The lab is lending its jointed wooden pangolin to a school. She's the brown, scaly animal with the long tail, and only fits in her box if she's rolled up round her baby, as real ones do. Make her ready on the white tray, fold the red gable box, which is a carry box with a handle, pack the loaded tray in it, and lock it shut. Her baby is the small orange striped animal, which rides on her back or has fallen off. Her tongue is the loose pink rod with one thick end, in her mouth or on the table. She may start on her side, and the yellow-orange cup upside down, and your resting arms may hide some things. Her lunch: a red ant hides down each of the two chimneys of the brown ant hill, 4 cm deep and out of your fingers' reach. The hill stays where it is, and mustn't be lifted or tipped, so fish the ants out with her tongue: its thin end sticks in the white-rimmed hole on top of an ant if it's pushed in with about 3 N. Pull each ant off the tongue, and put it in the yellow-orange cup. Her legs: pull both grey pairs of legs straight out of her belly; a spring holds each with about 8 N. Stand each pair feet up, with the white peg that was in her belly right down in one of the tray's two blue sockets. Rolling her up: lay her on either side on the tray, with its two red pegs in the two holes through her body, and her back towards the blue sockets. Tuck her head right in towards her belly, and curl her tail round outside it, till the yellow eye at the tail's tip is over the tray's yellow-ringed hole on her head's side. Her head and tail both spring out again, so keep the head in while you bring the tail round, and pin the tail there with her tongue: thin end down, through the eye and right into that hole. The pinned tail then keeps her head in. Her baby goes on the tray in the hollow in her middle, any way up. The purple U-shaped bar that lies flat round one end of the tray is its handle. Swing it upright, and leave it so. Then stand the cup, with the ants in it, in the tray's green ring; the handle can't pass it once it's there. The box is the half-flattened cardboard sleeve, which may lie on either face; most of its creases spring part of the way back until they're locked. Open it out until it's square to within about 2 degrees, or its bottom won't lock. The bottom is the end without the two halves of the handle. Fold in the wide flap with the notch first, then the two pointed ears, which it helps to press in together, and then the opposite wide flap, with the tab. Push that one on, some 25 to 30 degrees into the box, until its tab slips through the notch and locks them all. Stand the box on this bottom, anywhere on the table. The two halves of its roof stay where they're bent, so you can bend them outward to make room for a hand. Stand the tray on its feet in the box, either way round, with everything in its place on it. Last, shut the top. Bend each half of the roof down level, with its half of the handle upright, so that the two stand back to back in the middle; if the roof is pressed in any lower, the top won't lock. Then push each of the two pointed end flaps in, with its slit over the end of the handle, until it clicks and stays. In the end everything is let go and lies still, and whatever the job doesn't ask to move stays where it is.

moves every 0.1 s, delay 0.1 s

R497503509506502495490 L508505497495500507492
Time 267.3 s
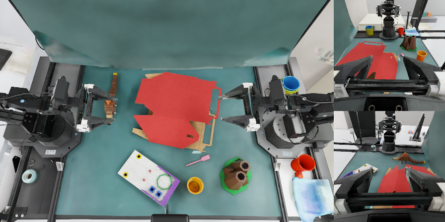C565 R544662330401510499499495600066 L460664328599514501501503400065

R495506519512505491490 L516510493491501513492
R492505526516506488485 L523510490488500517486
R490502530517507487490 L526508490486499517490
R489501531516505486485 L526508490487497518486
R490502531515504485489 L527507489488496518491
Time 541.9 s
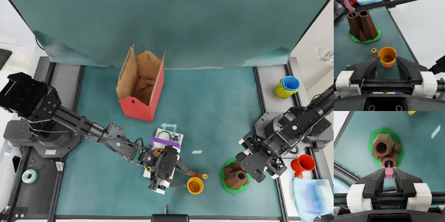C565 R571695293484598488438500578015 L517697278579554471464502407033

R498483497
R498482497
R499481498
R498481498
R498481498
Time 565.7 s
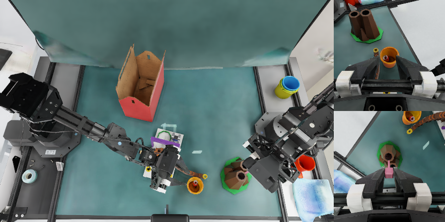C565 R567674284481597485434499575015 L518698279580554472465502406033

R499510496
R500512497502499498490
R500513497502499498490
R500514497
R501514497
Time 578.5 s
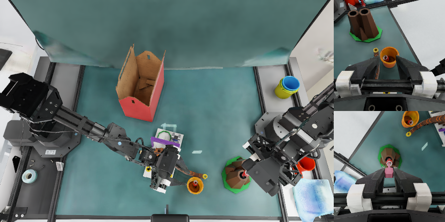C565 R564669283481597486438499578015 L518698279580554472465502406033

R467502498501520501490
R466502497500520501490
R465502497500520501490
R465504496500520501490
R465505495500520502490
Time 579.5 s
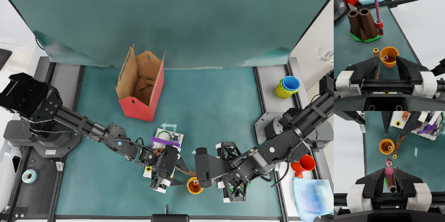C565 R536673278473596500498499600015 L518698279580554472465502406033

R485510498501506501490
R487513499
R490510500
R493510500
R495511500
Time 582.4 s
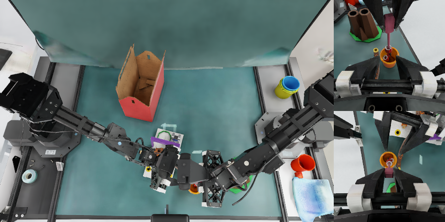C565 R527684277472596503507499600015 L518698279580554472465502406033

hold
L508505498
L515510496
L514511496
L514512495
L515511496
L514511496
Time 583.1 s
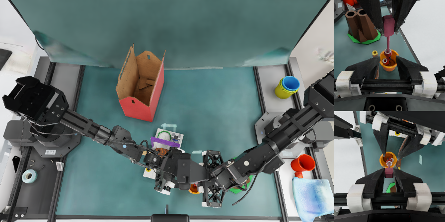C565 R527684277472596503507499600015 L522701278580553472465502406033

L512510497
L511509498
L509508497
L509507497
L509508498
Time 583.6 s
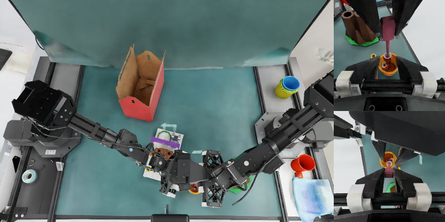C565 R527684277472596503507499600015 L526703276580554472465502406033

L510507498
L508507499
L505505499
L503504500
L503503500
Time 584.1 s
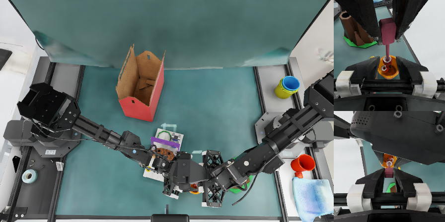C565 R527684277472596503507499600015 L528705275580553471465502406033

L502504500
L502504500
L502504500
L502503501
L502504501
L503503501
L502504501
L503503501
L502503500
L502503500
L502503500
L502503501
L502503500
L502503500
L502502500
L501502501
hold
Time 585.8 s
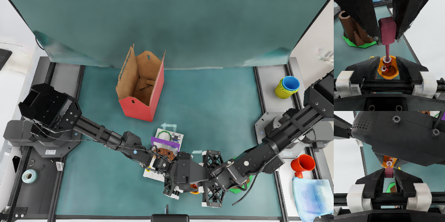C565 R527684277472596503507499600015 L528705275580554472465502406033

hold
L501501501500500501466
L501501501499499501466
L501501501500500500480
L501501501500500500484
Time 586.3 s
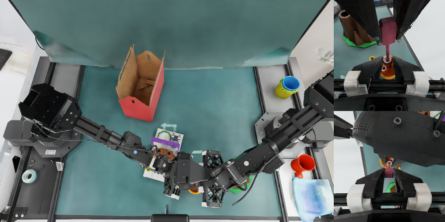C565 R527684277472596503507499600015 L528705275579554471465501406017

L501501501500500500484
L501501501500500500484
hold
hold
hold
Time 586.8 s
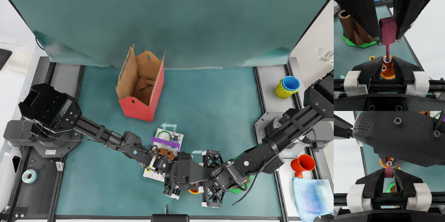C565 R527684277472596503507499600015 L528705275579554471465501406017

hold
R501494500
R501490501
R500485500
R499480498
R499475497 L499502499
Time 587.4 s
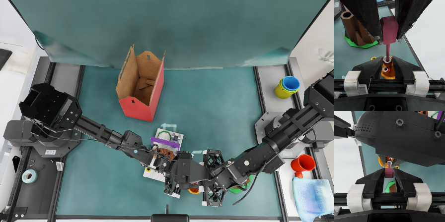C565 R527683277473596505507497600015 L529705276580553472466502406017

R498473497 L499502499
R498476497498500503490
R498478497498500503490
R498478497498500503490
R498477497497500503490
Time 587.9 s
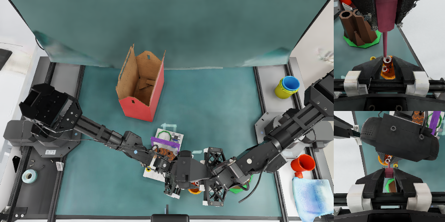C565 R527678278475597506508496600015 L529705275579554471465502406017

R498479497497500503490
R498479498498500503490
R498478497498499503490
R498480498498499503490
R498483498498499503490
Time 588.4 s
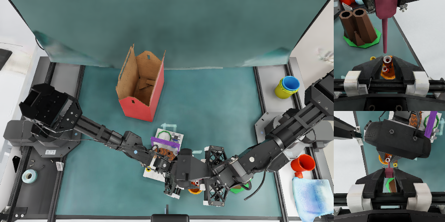C565 R527674278475597506509497600015 L529705275579554471465502406017

R498486498498500503490
R499487498497500503490
R499488498498499503490
R499488498498499503490
R498488497498499503490
R498488498498500503490
R498488498498500503490
R498489498498499503490
R499489498498499503490
R498488498498500503490
R498489498498500503490
R498489498498500503490
R511486505498499506490 L499503498
R523482512498498510490 L499507497
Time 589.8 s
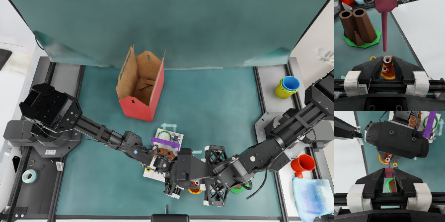C565 R527673278474596506509496600015 L529706276579554471465501406017

R525482512499498510490 L498507497
R527488514500497509490 L498508496
R529494520500498509490 L498509495
R523495518500499508490 L498509496
R521500521500500508490 L498509496500501500490
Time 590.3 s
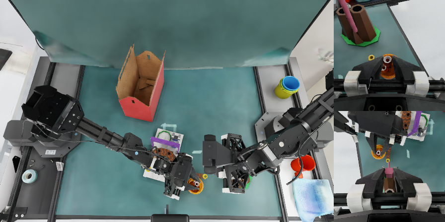C565 R538670286463593506507497600015 L528708275579554472465502406017

R520505525501500508490 L498509496
R517505522501500507490 L498508497
R516505524501501508490 L498505497
R518508527501501508490 L499502498
R515507523500501507490
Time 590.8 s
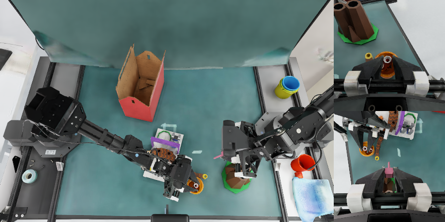C565 R546672297454589508509496600015 L528711274579554471465501406017

R515508525500501507490 L499501499500501500514
R516509529500502508490 L499501500500501500511
R513508525500502508490 L499501499501501500509
R514508526499502509490
R516511529499503510490
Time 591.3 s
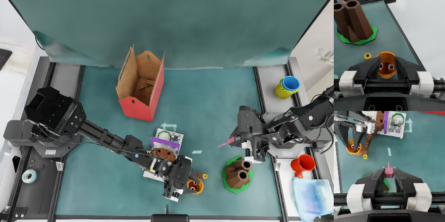C565 R554676308445583508511497599015 L528711273579554470464501407026

R513509525499503508490
R507506514500501504490
R501503505
R499501501 L496490501
R498501500 L492481503
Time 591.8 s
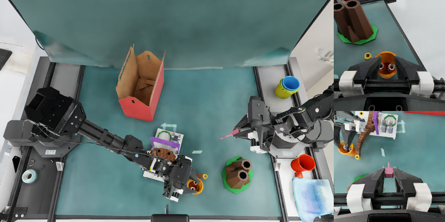C565 R558679315439578508513500599015 L528711273579554471464502407027

R498502500 L494479503
R498502500 L495472503
R498501500 L494473502
L493473503
L494476502
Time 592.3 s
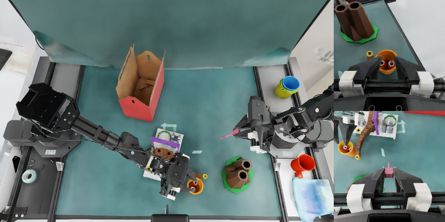C565 R558679315439578508513500599015 L525707275578556471464502407027

L496481502495496502500
L497484501491493507500
L498487501488490511500
L501484500487488511500
L503482500488487511500
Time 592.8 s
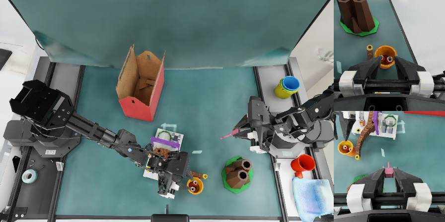C565 R558679315439578509513499599015 L522705276573563472473489404027

L503482501489488511500
L503482500490488510500
L503484501489487510500
L503486501490486510500
L503487501490486511500
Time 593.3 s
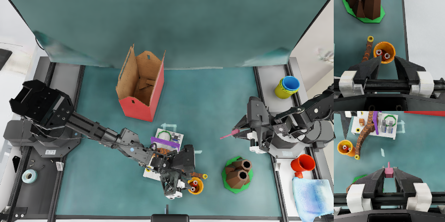C565 R558679315439579509513499599015 L521704276564573476497471404027

L502490501491486511500
L502493501492485512500
L502495502492485512500
L502495501493485512500
L503496502493484512496
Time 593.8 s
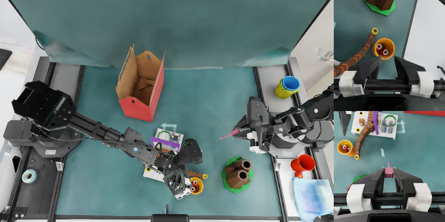C565 R558679315439579509513499599015 L520702276554581479526460412027

L503496502494484511500
L502495503494484511500
L502495503495484511500
L502496503495483511500
L502496503495482511500
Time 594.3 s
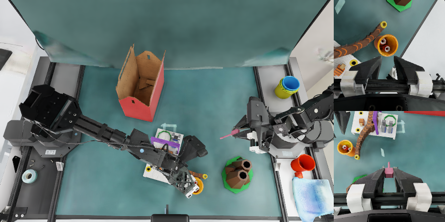C565 R558679315439579509513499599015 L519703276542589483554460426024

L502495503496482510500
L502495504497482510500
L502494504497482510500
L502495504498482510500
L502495504498482510500
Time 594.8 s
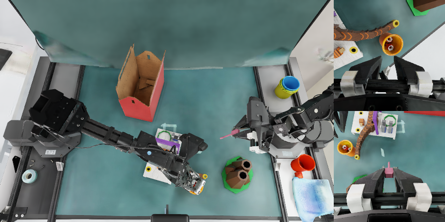C565 R558679315439579509513499599015 L519703277530595488579468447024

L502495503498481509500
L502495503499488506500
L503494504500494502500
L503494503
L504494503
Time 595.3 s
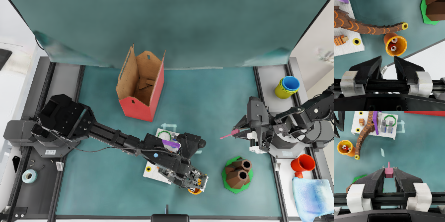C565 R558679315439579509513499599015 L518703277521597491590477463024

L504494503
L504494503
L503495503
L503495502
L503495503
L504495504
L504495504
L504495504
L503495503
L504494504
L503495503
L503495503
L503496503
L503496503
L502497503
L502497503
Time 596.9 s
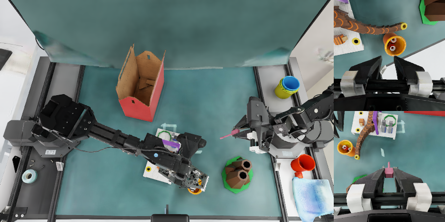C565 R558679315439579509513499599015 L519702277521597491590477464024

L502497503
L502503502501500503494
L503509502503500506494
L503507502502499505500
L503507503502499505500
L503507502502499505500
L503508502503499506500
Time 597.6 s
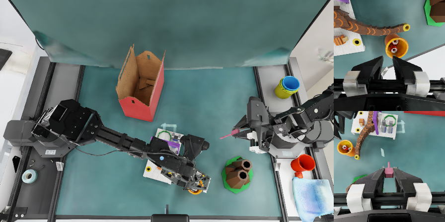C565 R558679315439579509513499599015 L519705276514599494592484463019

L502504503502500504500
L502503503502500503495
L503503503501499503495
L502505502502499504500
L502505502502499504500
